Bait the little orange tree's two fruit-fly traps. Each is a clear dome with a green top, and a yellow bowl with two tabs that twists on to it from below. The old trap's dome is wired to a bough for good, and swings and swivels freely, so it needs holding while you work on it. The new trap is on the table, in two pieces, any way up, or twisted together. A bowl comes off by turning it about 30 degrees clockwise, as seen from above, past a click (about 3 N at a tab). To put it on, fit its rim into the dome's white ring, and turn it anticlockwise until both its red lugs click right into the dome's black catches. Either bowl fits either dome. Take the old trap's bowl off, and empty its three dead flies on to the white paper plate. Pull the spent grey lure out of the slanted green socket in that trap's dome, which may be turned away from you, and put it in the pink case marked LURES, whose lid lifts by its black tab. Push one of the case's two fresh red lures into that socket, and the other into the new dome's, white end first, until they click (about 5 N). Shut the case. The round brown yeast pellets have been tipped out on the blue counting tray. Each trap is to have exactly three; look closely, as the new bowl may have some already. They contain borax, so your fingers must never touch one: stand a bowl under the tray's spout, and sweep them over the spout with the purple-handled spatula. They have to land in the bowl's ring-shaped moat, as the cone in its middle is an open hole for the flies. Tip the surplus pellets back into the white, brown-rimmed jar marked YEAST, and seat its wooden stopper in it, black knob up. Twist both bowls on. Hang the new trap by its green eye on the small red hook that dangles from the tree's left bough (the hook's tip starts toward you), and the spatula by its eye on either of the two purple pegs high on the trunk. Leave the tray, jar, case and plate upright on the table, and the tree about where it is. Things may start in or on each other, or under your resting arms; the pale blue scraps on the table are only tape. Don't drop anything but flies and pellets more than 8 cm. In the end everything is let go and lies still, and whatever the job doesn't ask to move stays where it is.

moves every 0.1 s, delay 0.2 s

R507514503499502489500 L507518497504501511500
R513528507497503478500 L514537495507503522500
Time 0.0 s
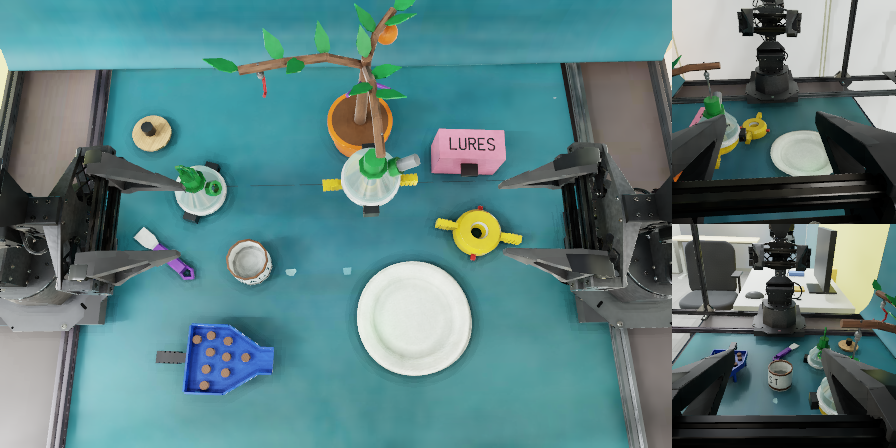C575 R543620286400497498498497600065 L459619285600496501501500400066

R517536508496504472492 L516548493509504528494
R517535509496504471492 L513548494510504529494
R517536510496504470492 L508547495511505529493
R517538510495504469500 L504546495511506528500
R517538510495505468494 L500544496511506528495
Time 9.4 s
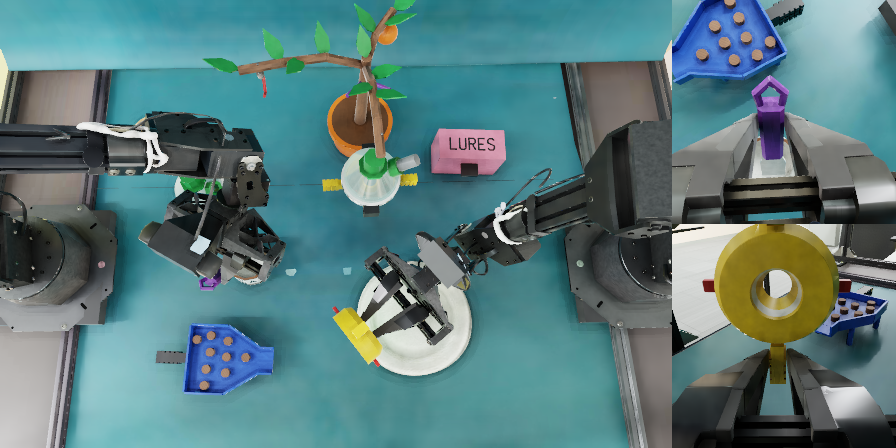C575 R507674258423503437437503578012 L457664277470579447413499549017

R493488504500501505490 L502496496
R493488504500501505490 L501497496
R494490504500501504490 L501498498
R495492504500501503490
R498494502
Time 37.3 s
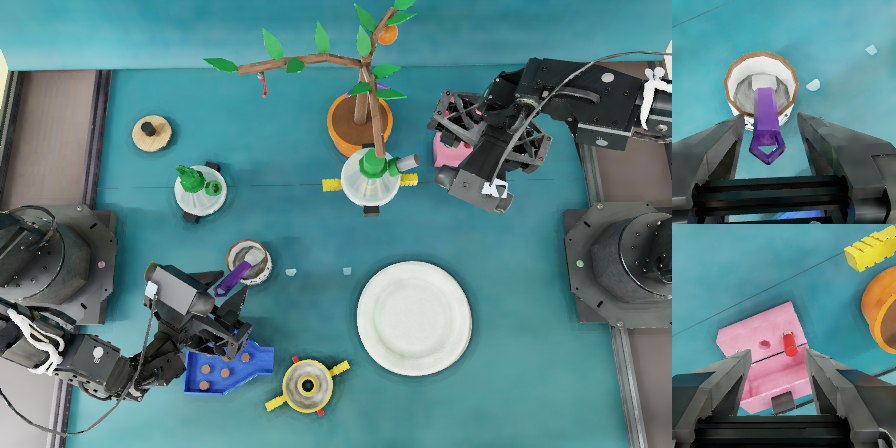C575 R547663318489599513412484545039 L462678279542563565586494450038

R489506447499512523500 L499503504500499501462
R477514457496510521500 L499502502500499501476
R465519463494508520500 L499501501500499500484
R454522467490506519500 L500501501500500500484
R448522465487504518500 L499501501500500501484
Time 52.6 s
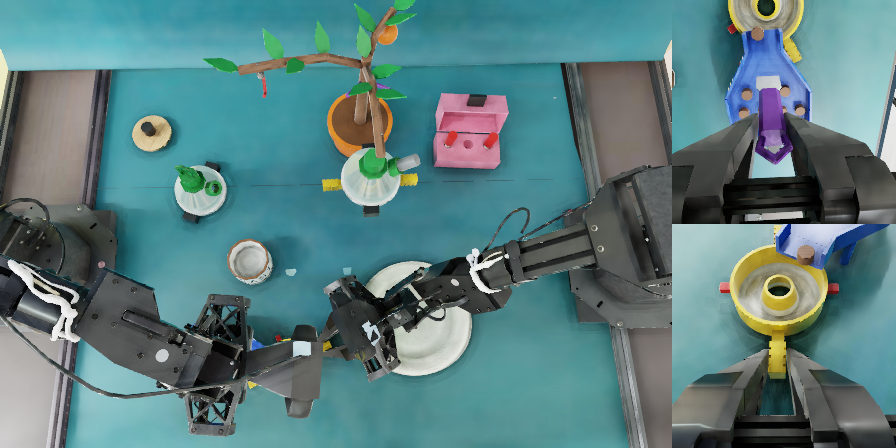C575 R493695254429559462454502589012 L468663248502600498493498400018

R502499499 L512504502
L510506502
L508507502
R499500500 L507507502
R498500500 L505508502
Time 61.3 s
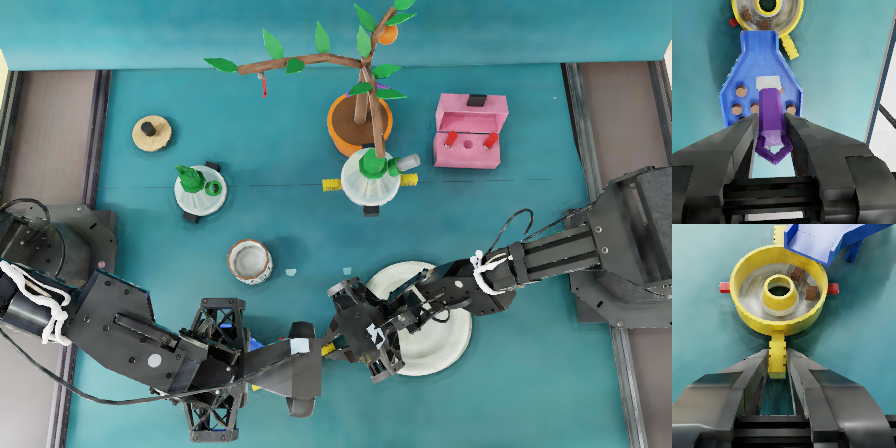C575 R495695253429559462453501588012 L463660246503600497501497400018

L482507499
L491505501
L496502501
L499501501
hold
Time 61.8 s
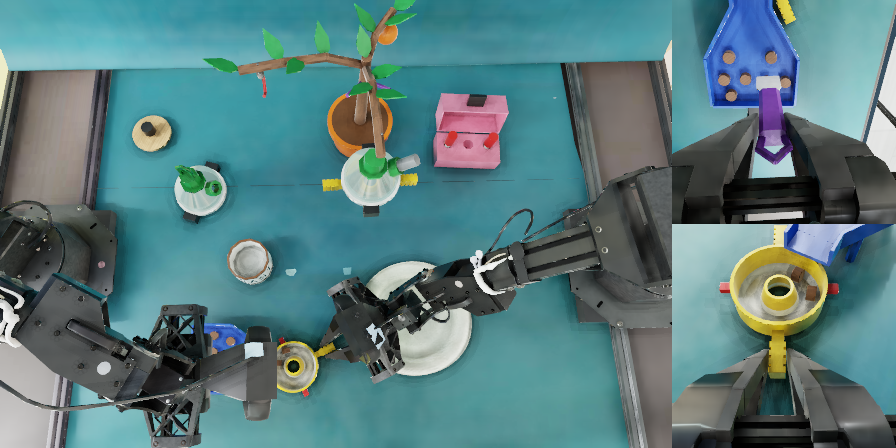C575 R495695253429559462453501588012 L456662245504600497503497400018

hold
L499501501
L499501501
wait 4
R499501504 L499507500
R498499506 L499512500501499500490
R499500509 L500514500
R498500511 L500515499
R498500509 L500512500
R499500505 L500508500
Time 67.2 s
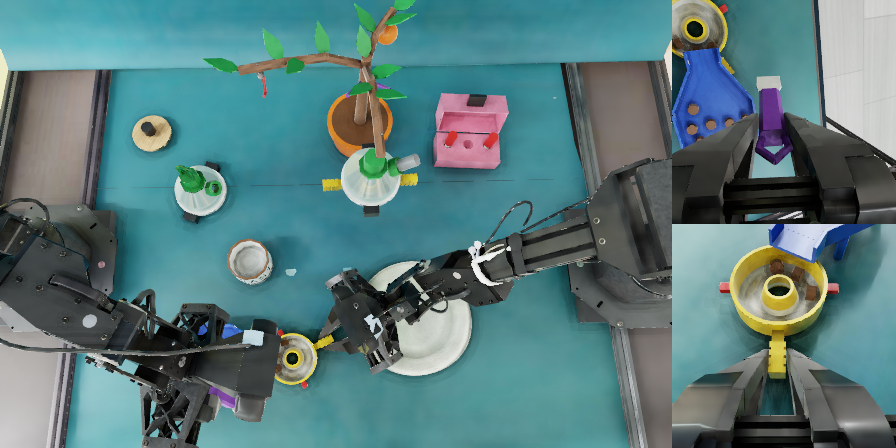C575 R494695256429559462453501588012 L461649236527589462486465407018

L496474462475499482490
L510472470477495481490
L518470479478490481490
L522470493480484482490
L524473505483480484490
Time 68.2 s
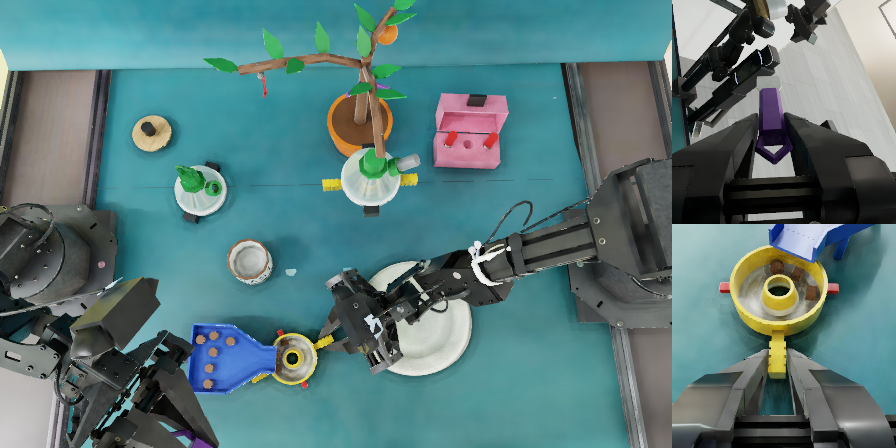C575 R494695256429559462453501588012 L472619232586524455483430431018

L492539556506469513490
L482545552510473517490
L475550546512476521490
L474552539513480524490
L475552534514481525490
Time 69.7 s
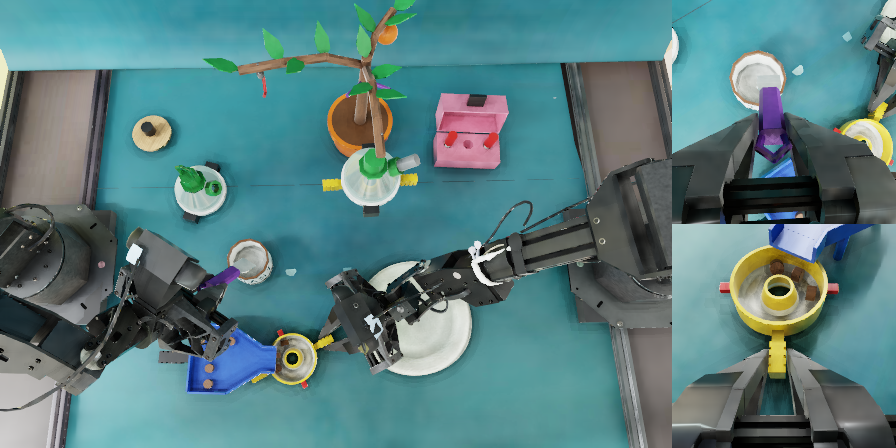C575 R494695256429559462453501588012 L460662276536578550585494448018

L499507501502501503490
L500506501502501502490
L499507501502501502490
L499507501
L500505501
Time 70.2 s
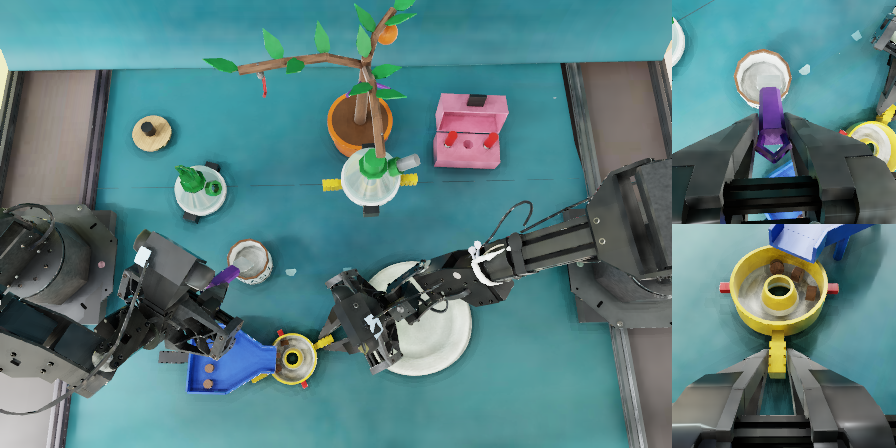C575 R494695256429559462453501588012 L460663276534579551586496448018

L499504502
L499502501
L499502501
hold
L499502501
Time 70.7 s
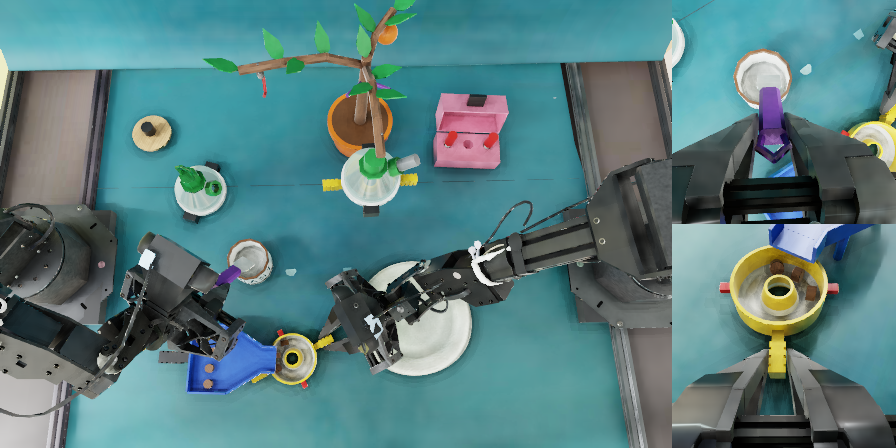C575 R494695256429559462453501588012 L460664276534578552585498448018

hold
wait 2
L500509505
L500518510501500501490
L501523512
L503523512
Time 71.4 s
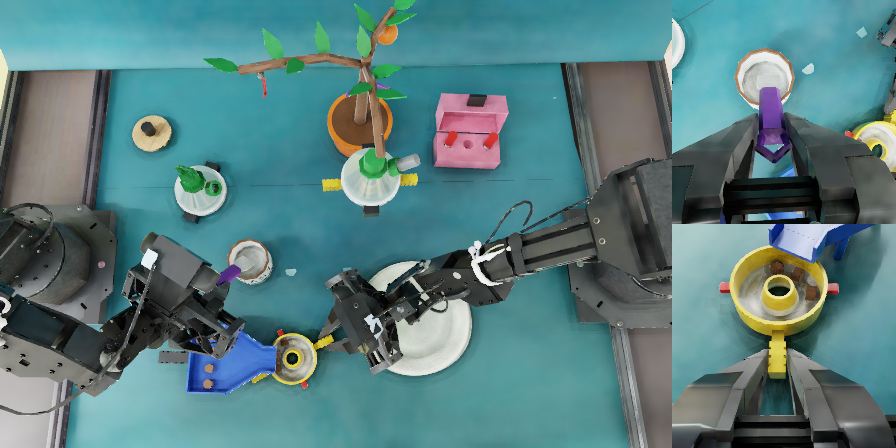C575 R494695256429559462453501588012 L460667278534578552585499447018

L502520508503499498490
L501517504506500496490
L500513500510501494490
L499511496512502494490
L498510495513502493490
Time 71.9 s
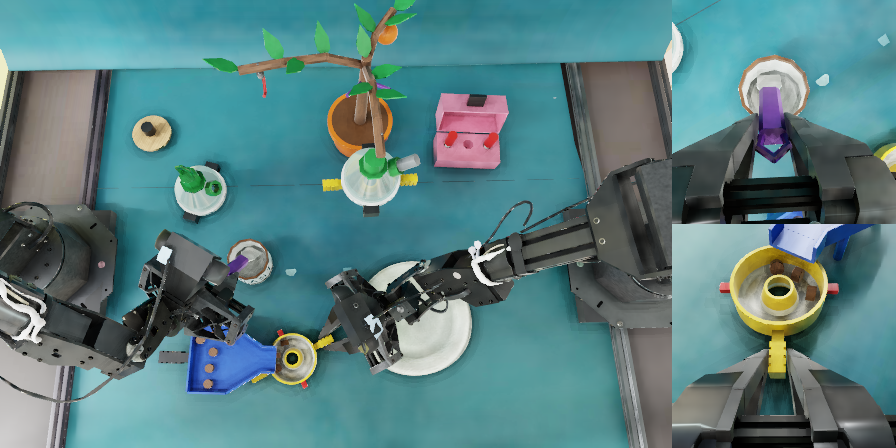C575 R494695256429559462453501588012 L461676281535573558586499449018

L498511496513501493490
L498506498509501496490
L498504500504501499490
L498501500501500500520
L497501500500500500520
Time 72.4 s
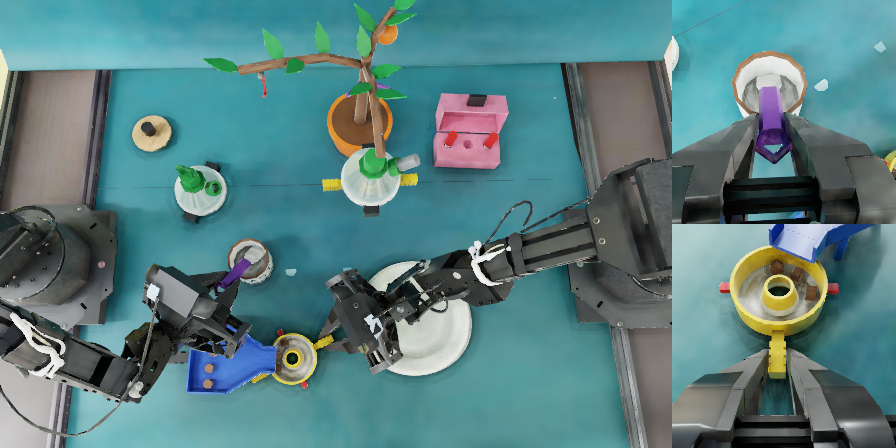C575 R494695256429559462453501588012 L461679280542561567585499448018

L498500500500500500516
L498500500
L492488487
L486477476499499499500
L476466472501497497507
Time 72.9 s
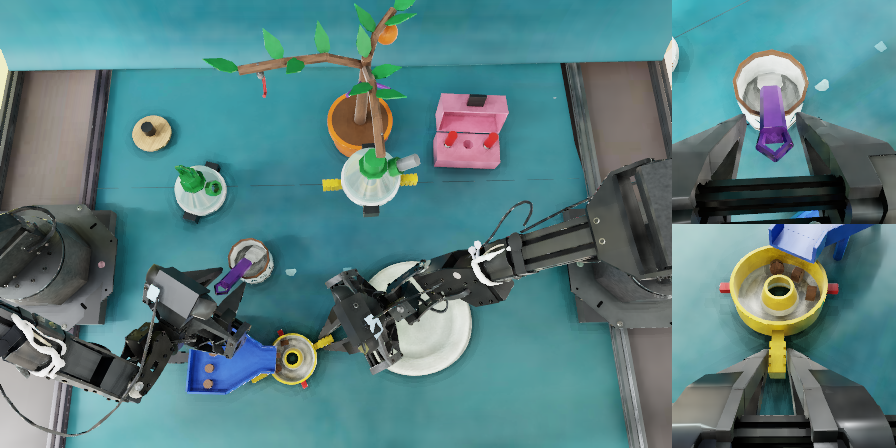C575 R494695256429559462453501588012 L459679280541561568586501448036

L468461477503495497507
L461462492508492497512
L459466504511490496509
L463479522515489494505
L465491538519488493500
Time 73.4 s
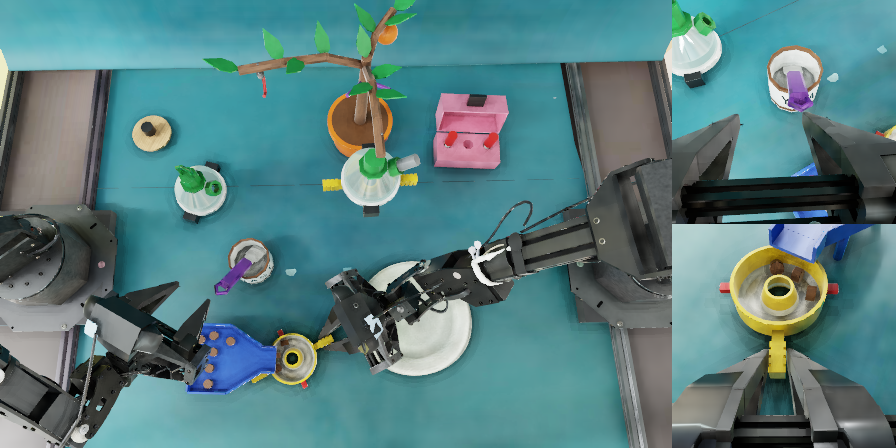C575 R494695256429559462453501588012 L446665273537553576589502455050

L473501548520488493500
L478508552520489493500
L489517553517491495500
L498523551514493496500
L505527544511496498500
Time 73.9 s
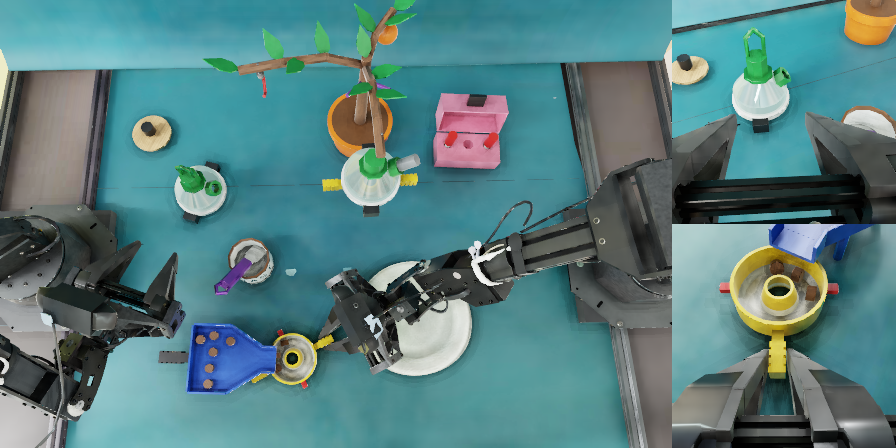C575 R494695256429559462453501588012 L436666292527526593596500472050

L508527539508498499500
L507521527505499500500
L505514518503499500500
L501506509
L499502504
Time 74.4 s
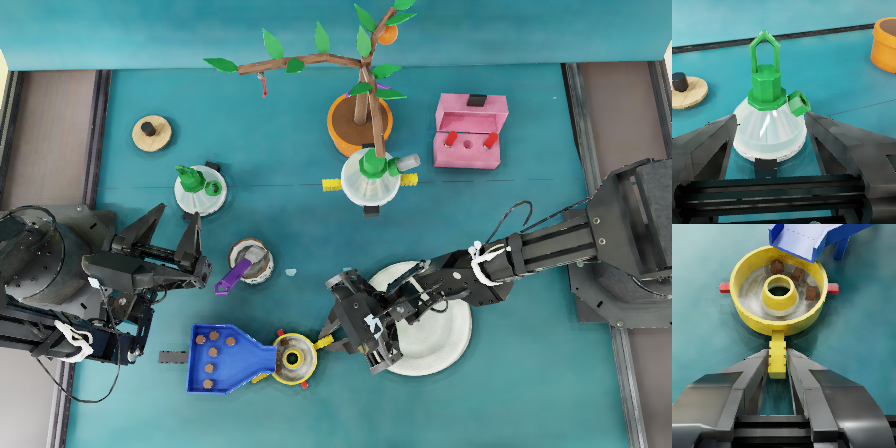C575 R494695256429559462453501588012 L440677307524515596597499475050

L497499502
L497499501
L497499501
L498499501
L498499501
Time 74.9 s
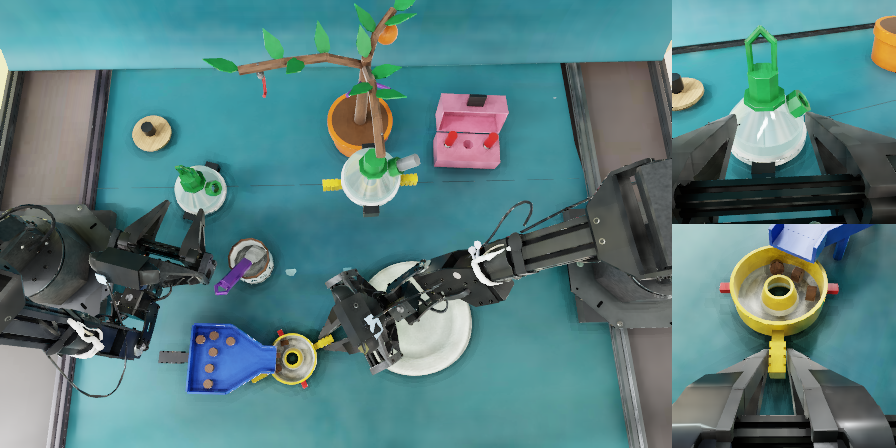C575 R494695256429559462453501588012 L440677308524515596597499475050

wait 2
L501500511
L503500520501501500500
L502500521
L503501518
L503501516500501500500
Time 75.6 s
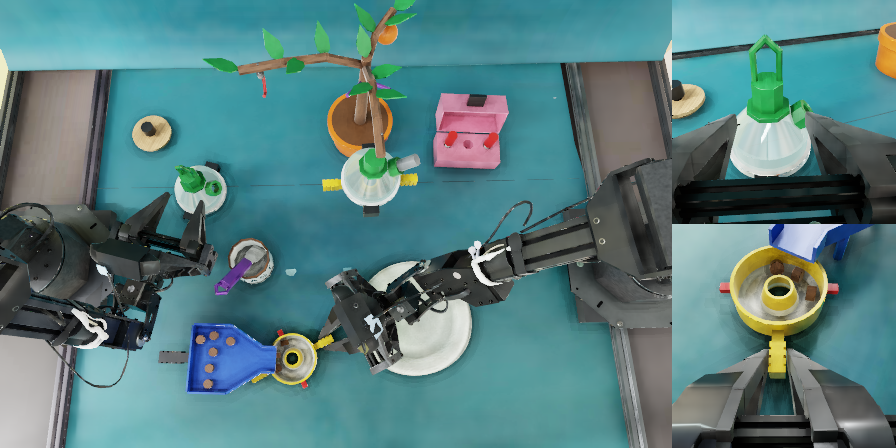C575 R494695256429559462453501588012 L440677313524513596597499476050

L502501515
L501500512501501500500
L502500509
L502501508
L501501509
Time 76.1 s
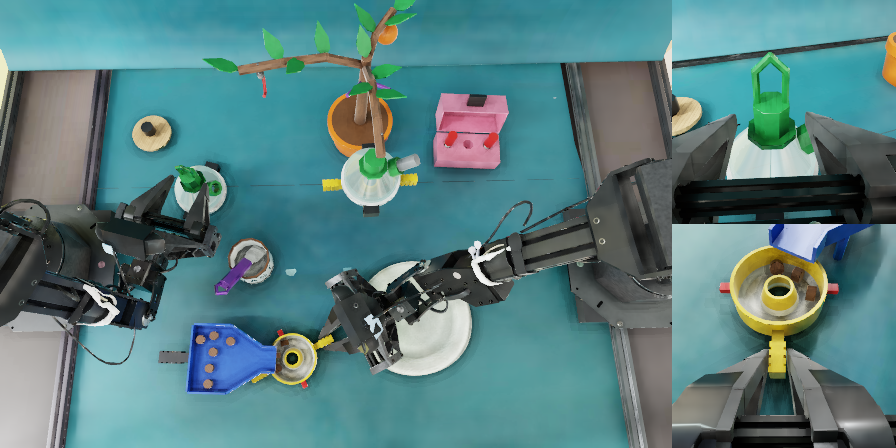C575 R494695256429559462453501588012 L442677319525512596597498475050

L501501509
L501501507
L500501504
hold
hold
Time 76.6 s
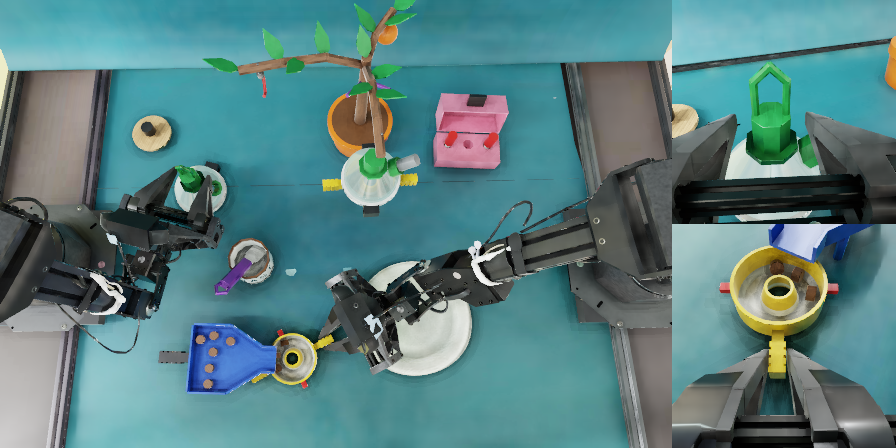C575 R494695256429559462453501588012 L443677322525512596597498475050

hold
L500500501500500500460
L500500501500500500460
L499500501500500500464
L500500500500500500477
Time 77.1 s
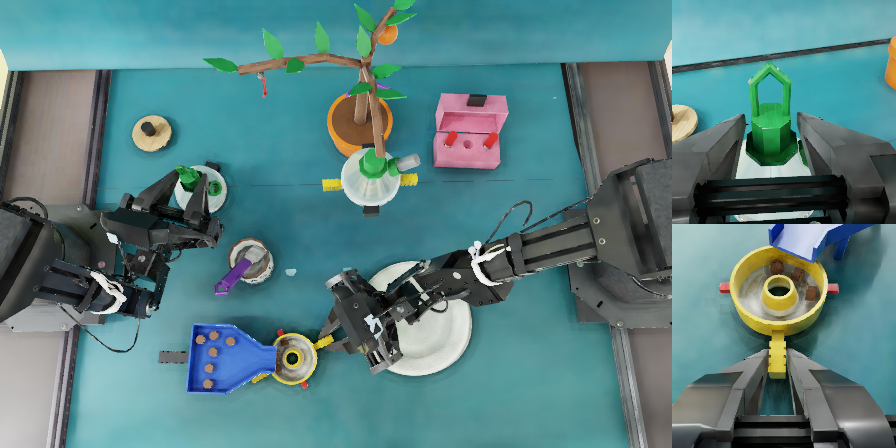C575 R494695256429559462453501588012 L443677322525512596597499475024

L500500500500500500477
L500500500500500500477
R497501489500497500490 L501485499
R493502480500495500490 L500469500499500499490
R492501472500493500490 L502461489499504498490
R493501468500492500490 L504461479500508498490
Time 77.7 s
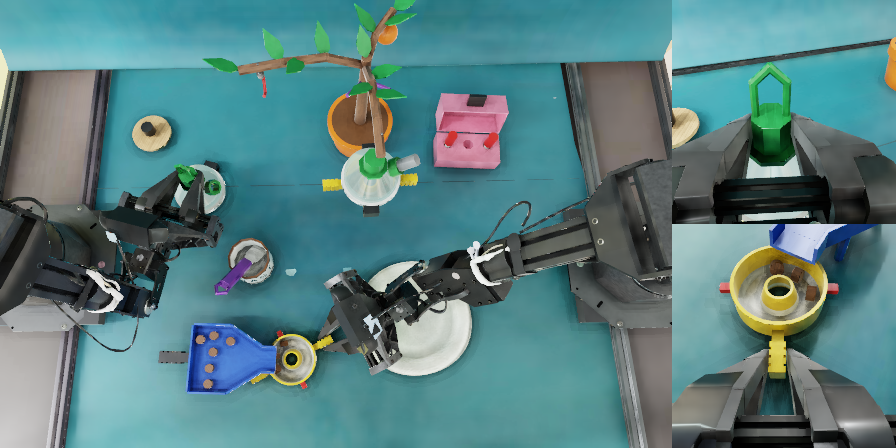C575 R493695254430559460452501588012 L443673322526512596597499474024

R493500467500492500490 L509466459500516499490
R493501468501492500490 L511469447500521499490
R493501470501492500490 L513469439499524499490
R494500470500492501490 L513469437499523499490
R494500471500493501490 L512469437499523498490
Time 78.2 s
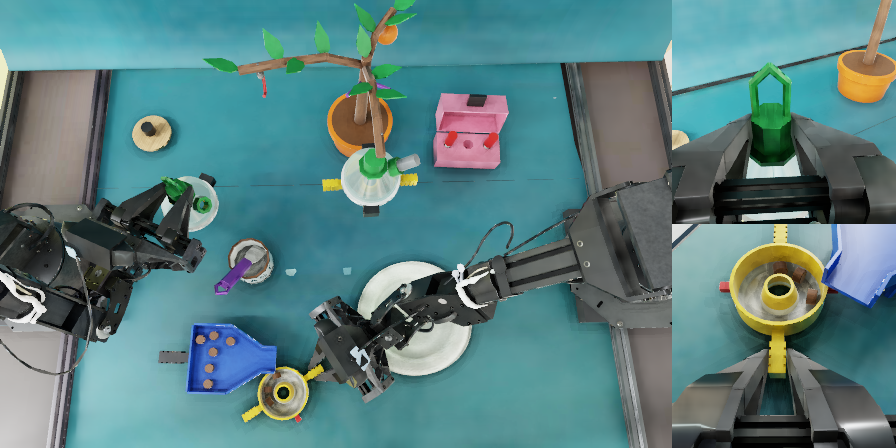C575 R490695242434559453443502582012 L445659306546513588588500453024

R495502472499493501490 L513469436498523498490
R498500480500495501490 L513469436498524498490
R500501488500497501490 L512468435498524498490
R501501493 L515474435499524498490
R500500494 L518481435499525499490
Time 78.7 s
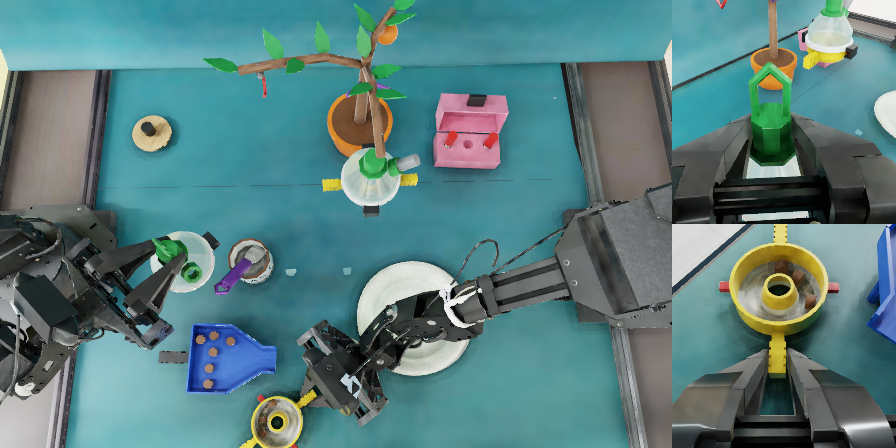C575 R487695234437558448437502578012 L449647280573514566567500426024

R501501495 L525494438499526499490
R501500494 L530504438499527499490
R501501495 L534514439499528499490
R501500497 L537519441498528499490
R502501498 L538521442498528499490
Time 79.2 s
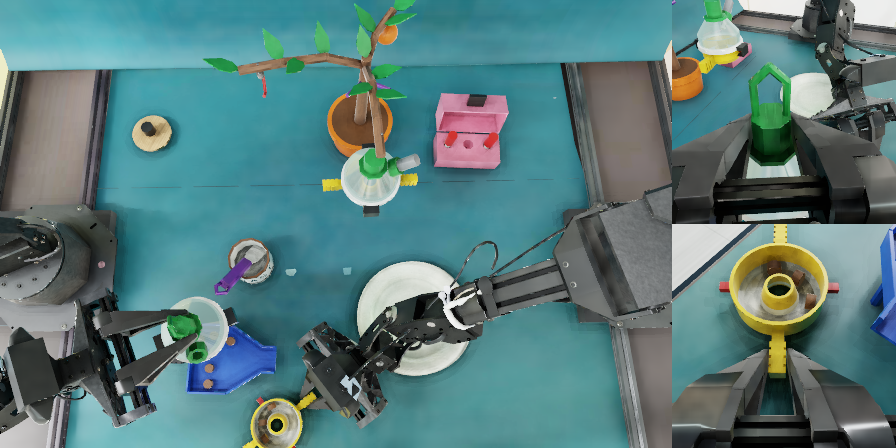C575 R487695233437557448437502578012 L459647255593514534534501406024

R502501499 L538521442499528499490
L537522441499528499490
L537521441499528498490
L530521452499523498490
L524520462500518498490
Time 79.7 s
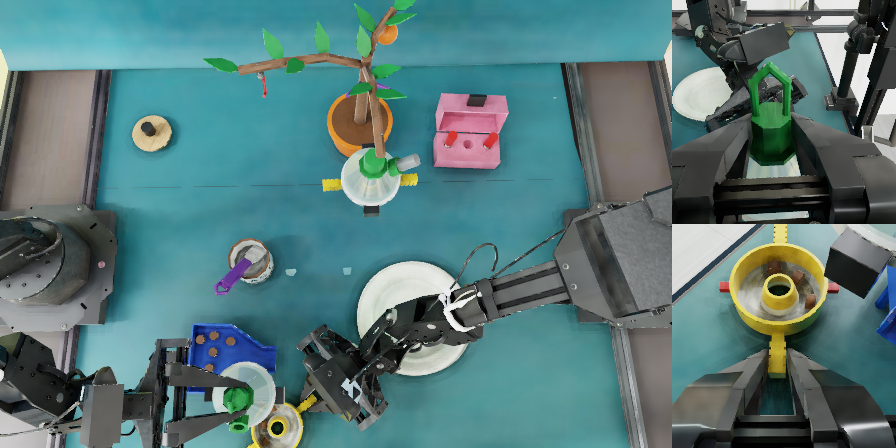C575 R487695233437557447437501577012 L474659233599515495495499400024

R501499501 L513516476500511498490
R502499501 L506511486499506498490
R502499501 L503501491499503498490
R502499501 L503495493498501498490
R501499502 L503493494498500498490
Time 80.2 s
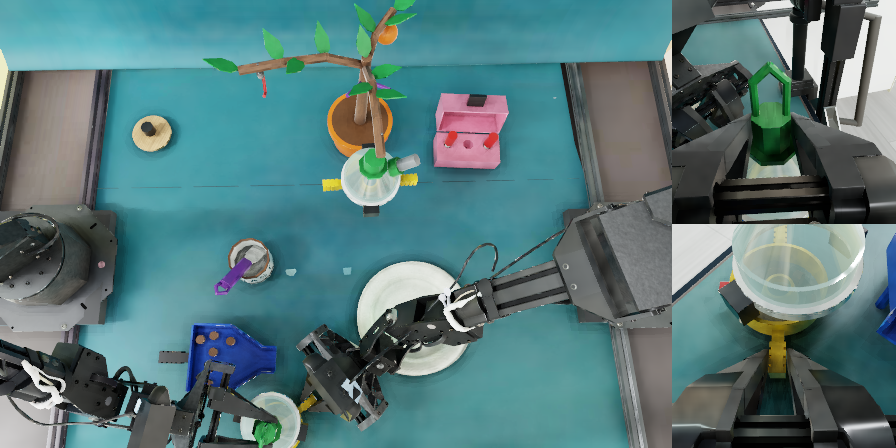C575 R488695233437557447436501577012 L479669226597515480479501402024

R502499501 L503492494498501498490
R501498501 L503492494498501498490
R500498502 L503492494498501497490
R500498501 L503492495498500498490
R500498502 L502494497
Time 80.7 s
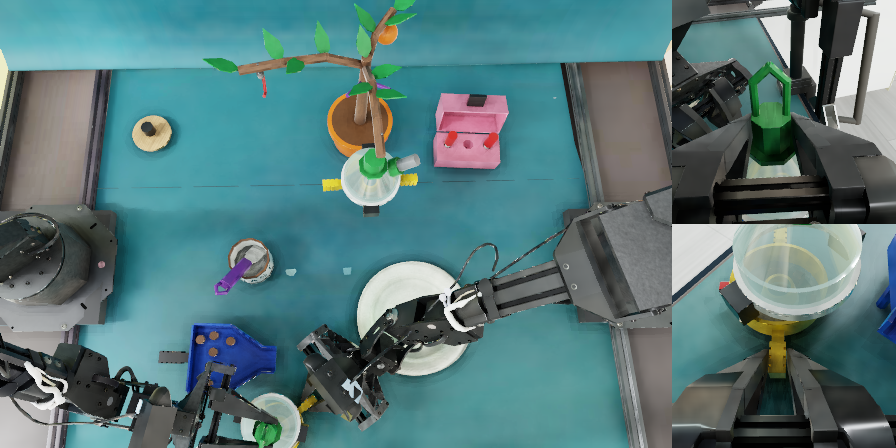C575 R488695233437557447436501577012 L479669225597515479479501402024

L501496498
R499499501 L500497498
R499499501 L500497498
R499499501 L500498499
R499499501
hold
R499499501
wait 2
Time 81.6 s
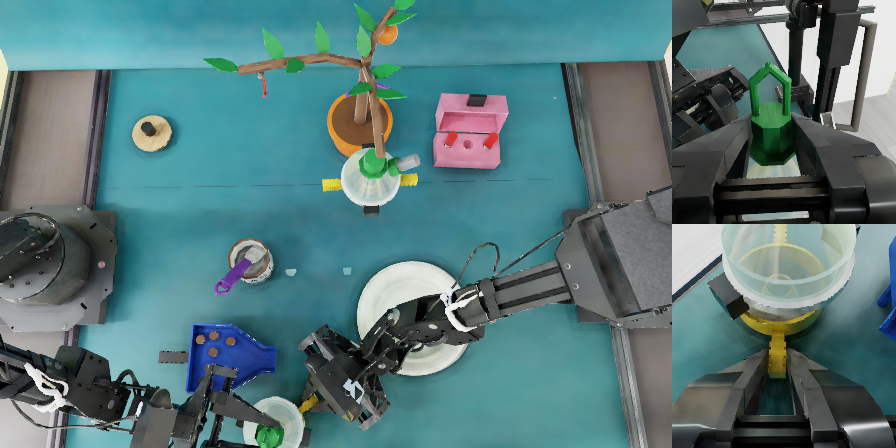C575 R488695233438558447436501577012 L480668224597514480480500402024

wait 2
L502502497502503500490
L505503493504505500490
L505505495504504499490
L504508500503502500490
L502512502
L502514503
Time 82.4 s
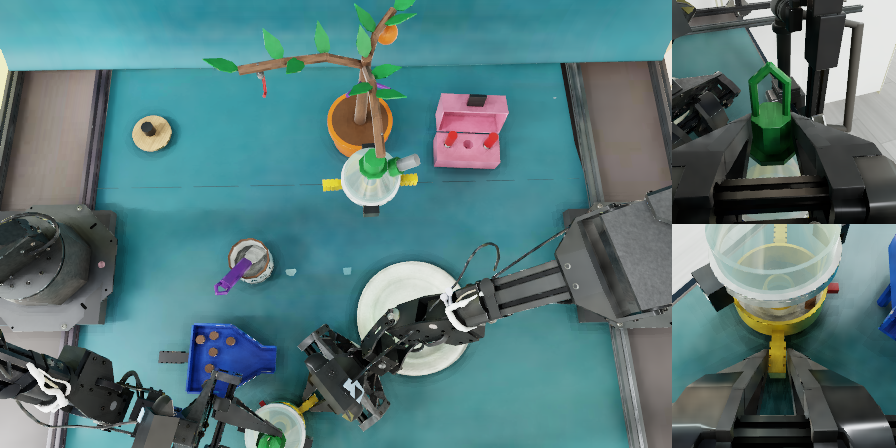C575 R488695233437558447436501577012 L481667222596513475474503403024

L502514503
L502514503
L502513504
L502512503
L502512503
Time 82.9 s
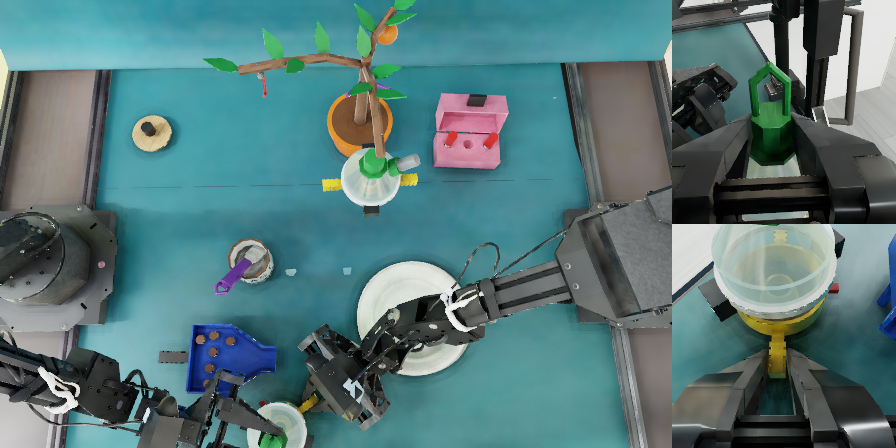C575 R488695233437558447436501577012 L481671222596513474474504404024

L501511503
L501508504
L501507502
L501506503
L501506503
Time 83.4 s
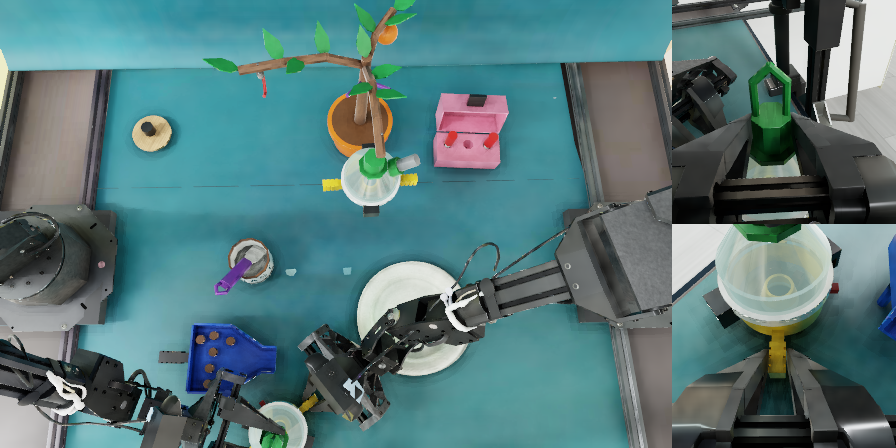C575 R488695233437558447436501577012 L481673222596513475474504404024

L501506503
L501506503
L501505503
L501504503
L500504503
L500503502
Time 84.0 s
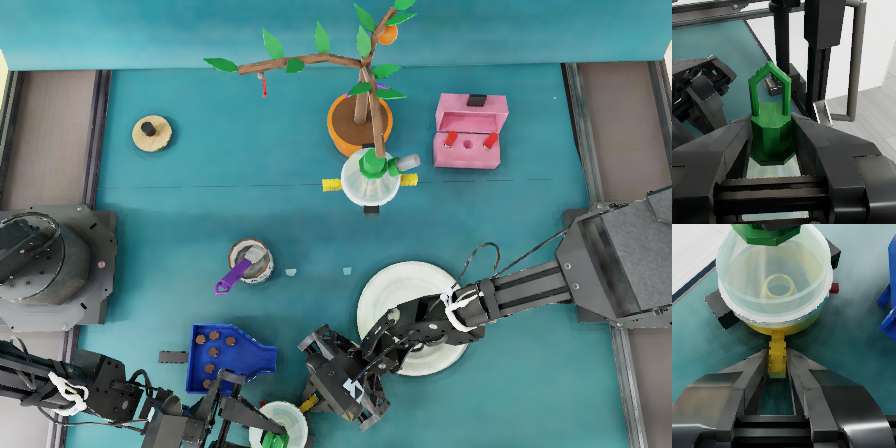C575 R488695233437558447436501577012 L481673222596513475474504404024

L500503501
L499502501
L499502501
L499503501
L499502500
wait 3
R499500501500499500490 L499503501500501500490
R498500502500497500490 L498505503501503501490
R497500503500494500490 L498503502500505501490
R496499503500493500490 L498502501500507500490
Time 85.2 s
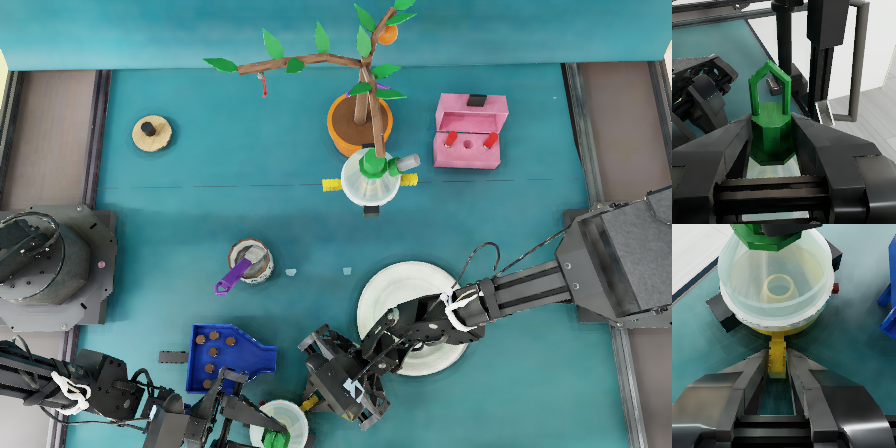C575 R488695233438558446435502576012 L482674222596513474473504404024

R496500502500491501490 L497500499501509500490
R494500503500491501490 L496500497501510500490
R494501503500491500490 L496500498501510500490
R494501502500490500490 L496500498501510500490
R493502503500490500490 L497500498502511500490
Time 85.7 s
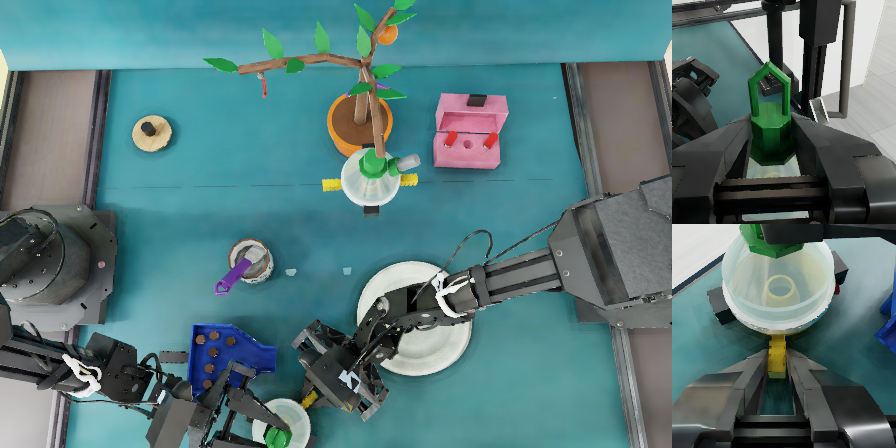C575 R488695234446558440426501568012 L482674223592513463463503407024

R493502504500490500490 L497500498502511500490
R493502503500490500490 L497499498501511500490
R493502504500490501490 L497498499501511499490
R494503503499491501490 L497499499501510499490
R494502502500491500490 L498498499501509499490
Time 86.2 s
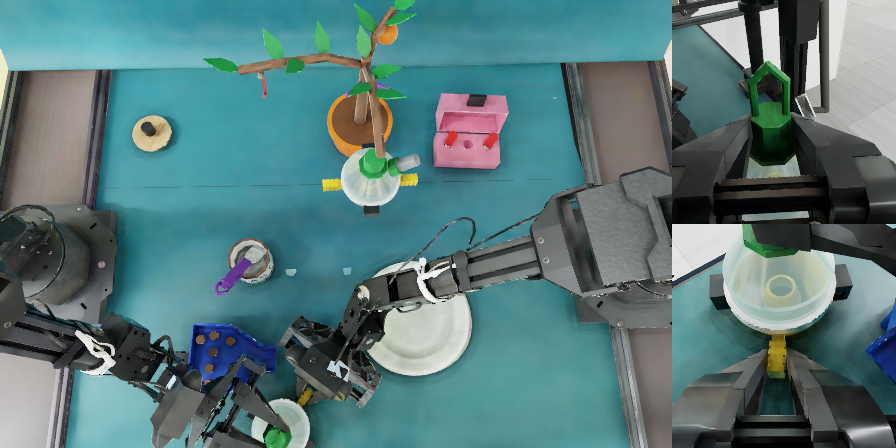C575 R486695235456558432417502556012 L481674222585513450449503414024

R494501503500492500490 L499498499501508499490
R495503503500493500490 L500499499501507500490
R496503502500496500490 L500499500501504499490
R496501501
R496501501
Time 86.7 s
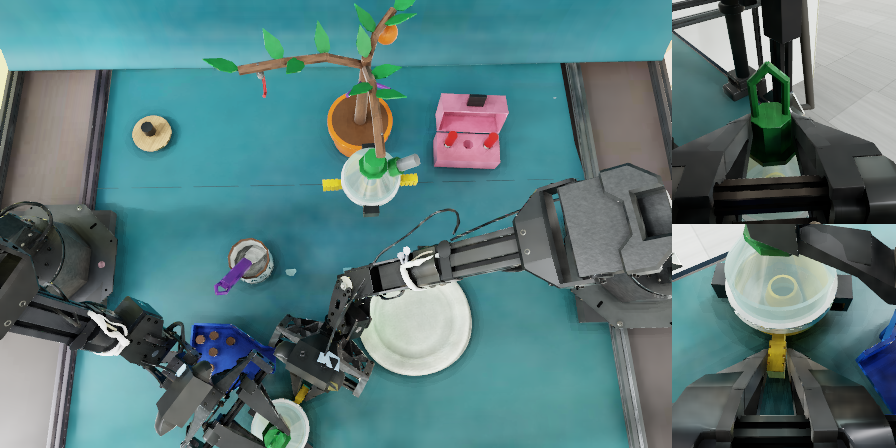C575 R485695236463558427412502547012 L481674222580513441440503420024

R497502501
R496502500
R496502501
R498502500
R499502500
